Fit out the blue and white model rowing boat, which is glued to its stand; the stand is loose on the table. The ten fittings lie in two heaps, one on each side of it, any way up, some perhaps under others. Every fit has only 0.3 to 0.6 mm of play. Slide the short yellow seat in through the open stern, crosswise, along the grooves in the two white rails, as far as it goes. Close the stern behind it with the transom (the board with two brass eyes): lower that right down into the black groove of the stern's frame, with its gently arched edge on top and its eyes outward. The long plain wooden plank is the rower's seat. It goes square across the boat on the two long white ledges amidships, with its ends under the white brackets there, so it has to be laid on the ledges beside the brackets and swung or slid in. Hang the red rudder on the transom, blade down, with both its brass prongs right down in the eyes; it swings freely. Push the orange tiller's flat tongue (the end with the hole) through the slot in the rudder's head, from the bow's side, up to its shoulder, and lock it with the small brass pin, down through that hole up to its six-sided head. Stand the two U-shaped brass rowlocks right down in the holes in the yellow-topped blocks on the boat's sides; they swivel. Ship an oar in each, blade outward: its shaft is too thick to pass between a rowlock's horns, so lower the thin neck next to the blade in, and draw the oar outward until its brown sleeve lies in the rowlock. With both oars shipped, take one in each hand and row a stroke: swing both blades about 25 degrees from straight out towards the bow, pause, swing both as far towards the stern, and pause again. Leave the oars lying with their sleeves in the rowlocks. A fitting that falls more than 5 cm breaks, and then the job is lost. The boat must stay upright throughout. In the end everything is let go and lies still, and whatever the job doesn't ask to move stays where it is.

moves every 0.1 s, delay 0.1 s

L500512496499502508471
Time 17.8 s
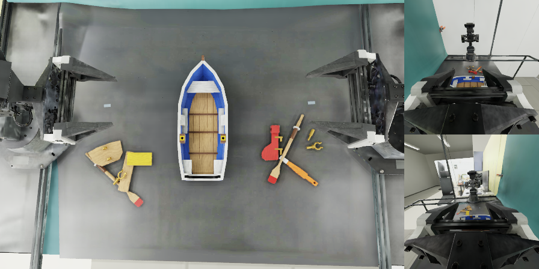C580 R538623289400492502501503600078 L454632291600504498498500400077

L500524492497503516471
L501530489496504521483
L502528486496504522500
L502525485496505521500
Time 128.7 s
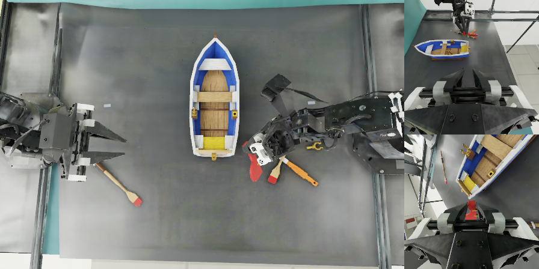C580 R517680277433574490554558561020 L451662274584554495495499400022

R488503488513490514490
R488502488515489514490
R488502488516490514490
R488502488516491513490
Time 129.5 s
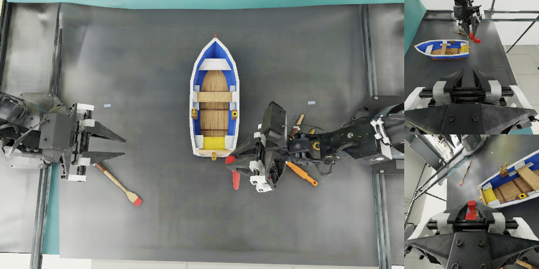C580 R506677268413549493518544588020 L451662274584554495495499400022

R486500491518496513490
R485498490519496514490
R490499493512498509490
R490498494511499509490
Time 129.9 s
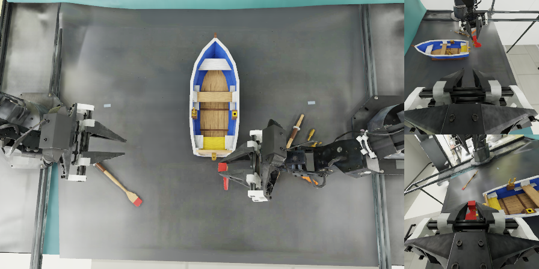C580 R502676264407537496507527596020 L451662274584554495495499400022

R490499495512499509490
R491500496512499509490
R494502498509499507490
R495505504507500505490
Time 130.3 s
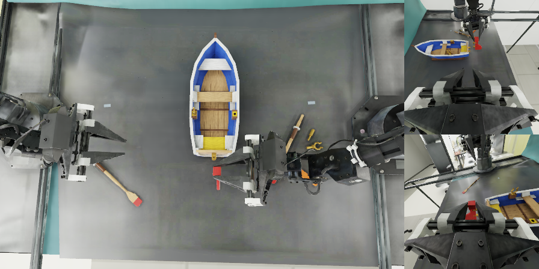C580 R499676262404528499503515599020 L451662274584554495495499400022

R496506506506500504490
R496506507505500504490
R496506509505500503490
R498504508504501502490
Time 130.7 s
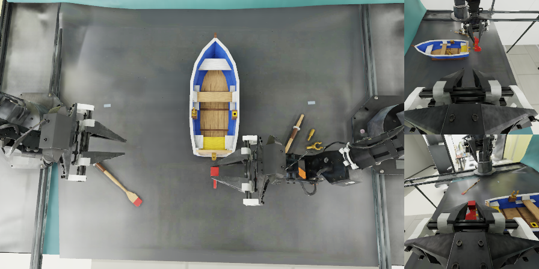C580 R497677263403523499501510600020 L451662274584554495495499400022

R499503506
R500502504
R500502503
R500502504
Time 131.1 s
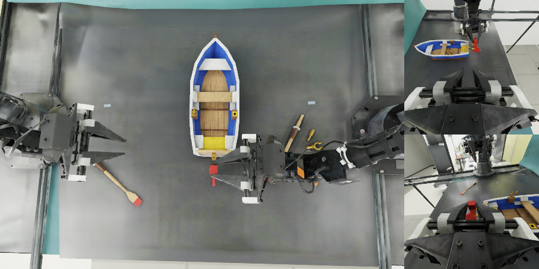C580 R497677264403522499501508600020 L451662274584554495495499400022

R500502503
R500502503
R500501502
R500501502
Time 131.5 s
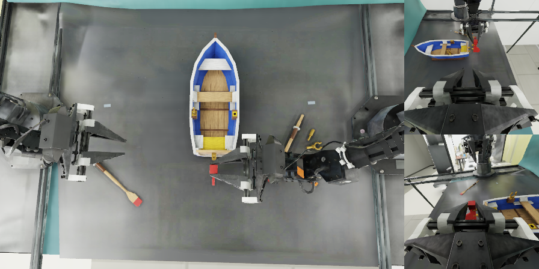C580 R497678264402522500502507600020 L451662274584554495495499400022

R500501502
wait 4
R500500503
R500499506
R500498506
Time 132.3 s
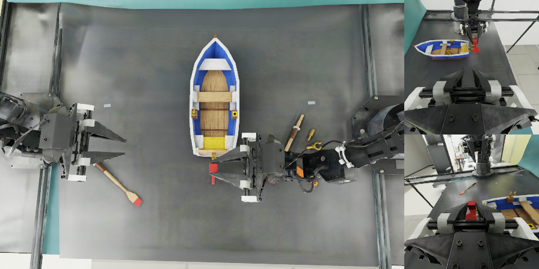C580 R497678265402522501502507600020 L451662274584554495495499400022

R501498506
R502497506
R503496506
R502496504
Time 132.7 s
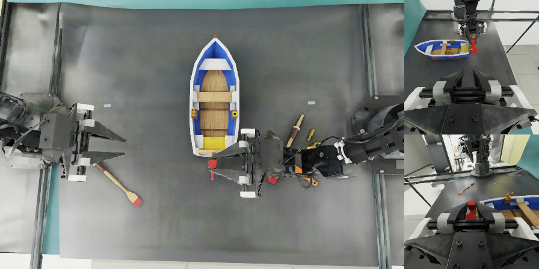C580 R496678267402522501502506600020 L451662274584554495495499400022

R502497501
R503498500
R503498499
R502498499
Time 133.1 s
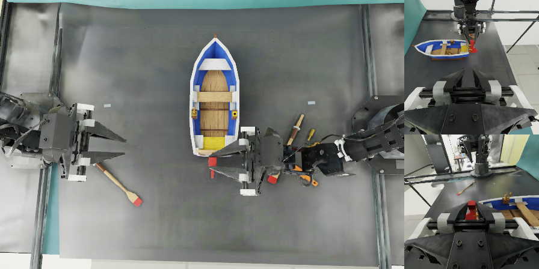C580 R496678268403522501502506600020 L451662274584554495495499400022

R502498499
R502498499
R501498499
R501499499
hold
